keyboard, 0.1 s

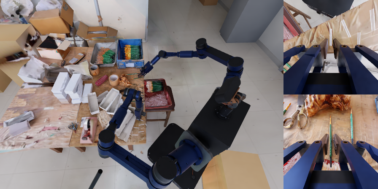R -32 1046 1029, -65 74 -15, -24 -1 97, 13. L -25 1050 534, 0 100 -1, -35 0 -94, 13. Camera 1077, -1 80 60, 100 1 0

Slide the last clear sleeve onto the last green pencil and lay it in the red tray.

R> f1 L> f1
